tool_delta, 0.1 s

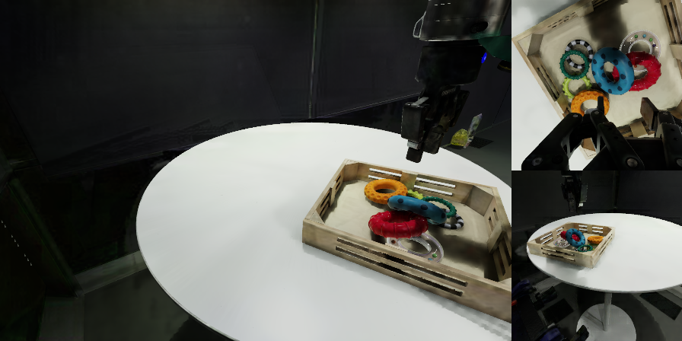R 277 190 384, 1 100 0, -85 1 -52, 48. Camera 350, -3 48 88, 100 5 0

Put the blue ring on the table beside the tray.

R494510508499500501499
